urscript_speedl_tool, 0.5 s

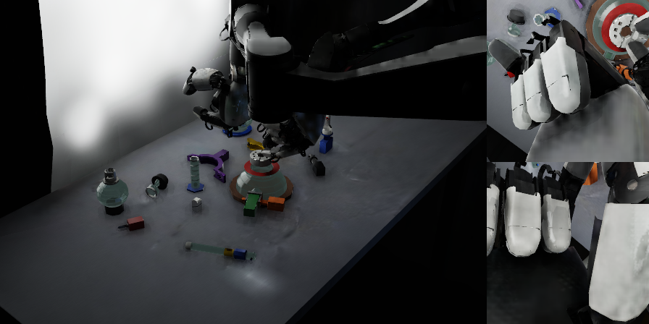R 51 635 1125, -28 96 9, 15 -5 99, 8, tips 44 90 65, 45 55 70, 27 74 5, 40 74 -9, 51 73 -27. L -96 523 1118, -93 36 0, 36 93 -4, 27, tips 35 -99 69, 35 -46 70, 12 -75 5, 24 -76 -10, 38 -77 -26. Camera 737, 0 51 86, 100 0 0

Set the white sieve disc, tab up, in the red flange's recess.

speedl(in_tool([-0.001, 0.001, 0.006, 0.01, -0.01, 0.00]), a=5) # right
rq_move(255) # right
set_thumb([0.000, 0.000, 0.000]) # right
set_index([0.000, 0.000, 0.000]) # right
set_middle([0.000, 0.000, 0.000]) # right
set_ring([0.000, 0.000, 0.000]) # right
set_little([0.000, 0.000, 0.000]) # right
speedl(in_tool([0.000, 0.000, 0.000, 0.00, 0.00, 0.00]), a=5) # left
rq_move(167) # left
set_thumb([0.000, 0.000, 0.000]) # left
set_index([0.000, 0.000, 0.000]) # left
set_middle([0.000, 0.000, 0.000]) # left
set_ring([0.000, 0.000, 0.000]) # left
set_little([0.000, 0.000, 0.000]) # left
